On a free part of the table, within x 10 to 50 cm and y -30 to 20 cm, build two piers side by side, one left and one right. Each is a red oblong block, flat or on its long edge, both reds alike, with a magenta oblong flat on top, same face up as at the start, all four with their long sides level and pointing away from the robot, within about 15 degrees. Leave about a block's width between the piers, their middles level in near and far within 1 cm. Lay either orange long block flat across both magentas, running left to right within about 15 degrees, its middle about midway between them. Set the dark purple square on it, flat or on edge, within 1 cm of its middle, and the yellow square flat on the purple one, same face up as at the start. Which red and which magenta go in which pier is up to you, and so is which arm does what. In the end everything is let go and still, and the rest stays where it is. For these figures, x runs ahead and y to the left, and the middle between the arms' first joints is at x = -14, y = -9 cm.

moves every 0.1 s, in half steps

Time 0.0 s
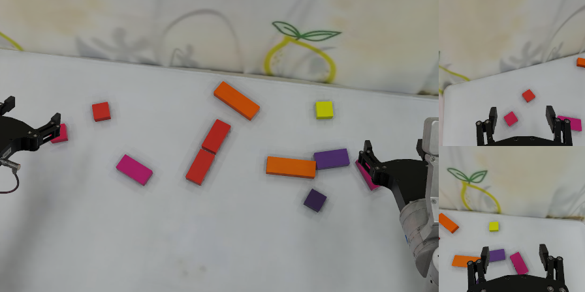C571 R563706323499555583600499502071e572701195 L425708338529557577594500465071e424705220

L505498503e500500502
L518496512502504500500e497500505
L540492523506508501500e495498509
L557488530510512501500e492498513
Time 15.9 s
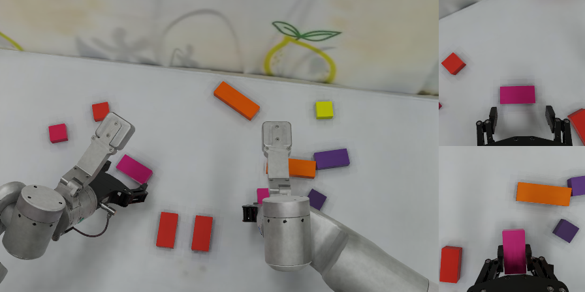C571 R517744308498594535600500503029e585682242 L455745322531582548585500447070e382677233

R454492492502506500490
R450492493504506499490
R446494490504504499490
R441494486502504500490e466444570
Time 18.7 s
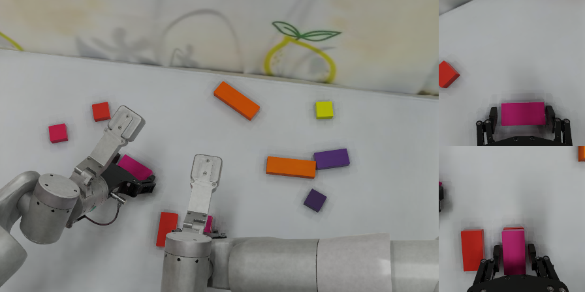C571 R490750299504593536599500489041e564664268 L457754329531582548584500446067e387681238

R505478505502490500500 L504500499500502500481
R516474514504474499500 L504490497500504500488
R525476523508462501500 L503482495500508500493
R540480529510458501500 L505476493500518500493
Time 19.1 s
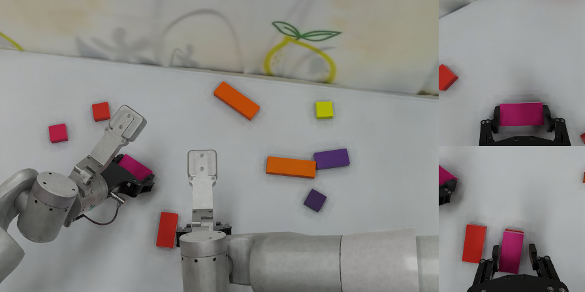C571 R492746301494592539599501512043e571658268 L458752328534582546582499442059e386679239

R547484530508456499500 L507476489500526500493
R551486531508462499506 L508478485502530502490
R547488532508466501506 L512480482502532502490
R544492528506468501500 L515484476500534500490
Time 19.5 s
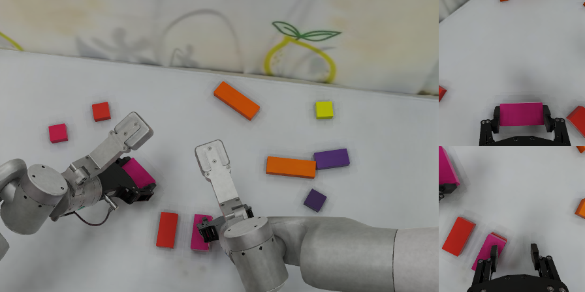C571 R499745306481590540591501541048e582650266 L460748324543582538566499425059e382673242

R542492528504470501500 L515486476502534500490
R540492525504474501500 L514488472502536500490
R540492527506478501500 L516490467500538500490
R538496527504478501500 L515492465500540502490
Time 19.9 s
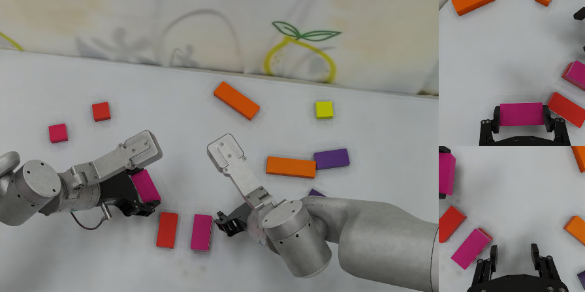C571 R505744309471588537580501560048e589644262 L465746317552582524543500410059e380668244

R538496527504478499500 L519494463500542502490
R538496525504480499500 L522494458500544502490
R536496523504480501500e524488482 L524494456500546500490
R536496525504480501500e522490483 L528498454500548500490
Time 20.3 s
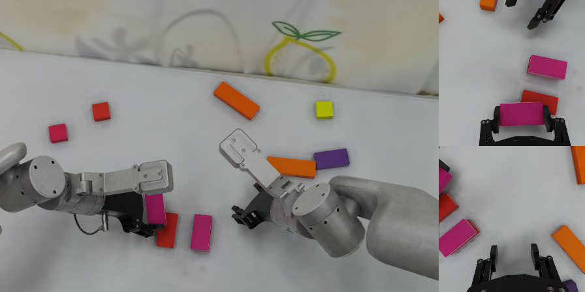C571 R511743313464587533568500573048e593641260 L469745307557582505510500401059e381666248

R536496525502482502500 L528500454500546500490
R536496525502482502500 L523502464500532500490
R536496527504480501500 L515506480500520500490
R536498525504480501500 L507506489500510500490
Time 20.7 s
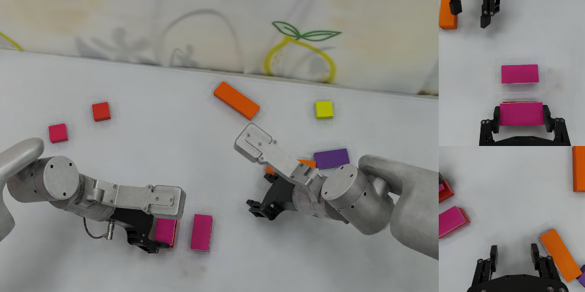C571 R516743316457586528555501584048e595638258 L473745301557582493489500401059e383666252

R536498525505480503500
R538498527503478504500
R542498528502478502500
R541498531504478501500
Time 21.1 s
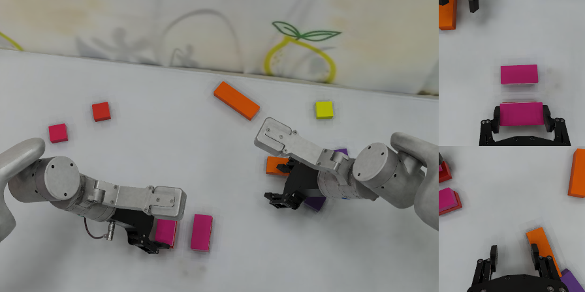C571 R523743320450584521539501592048e596637258 L473746300557582493489500401059e383666252

R536498527503476504500
R538500529503474504500e495516505
R543502530502474502500e491522507
R536506525501478504500
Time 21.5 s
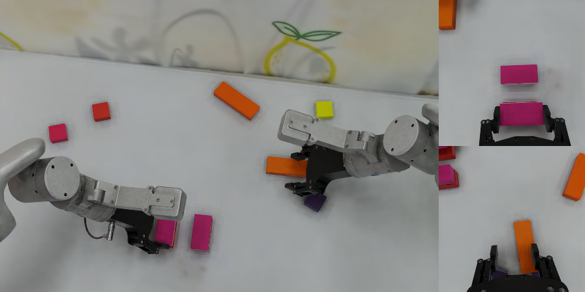C571 R531743325445583511520501598048e594639260 L473746300557582493488500401059e383666252

R529508522503480504500
R518508516502488502500
R511506508500494500500
R505502503
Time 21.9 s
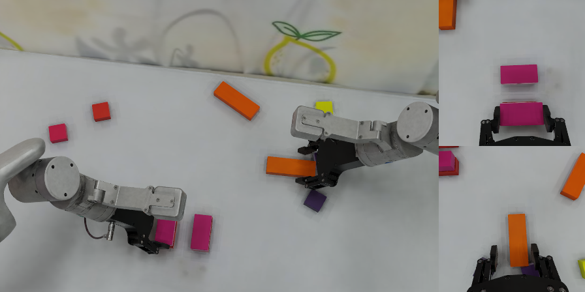C571 R534745327443582507512500599048e591642262 L473746300557582493488500401059e383666252

R503502504
hold
hold
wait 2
R495514507 L500512500
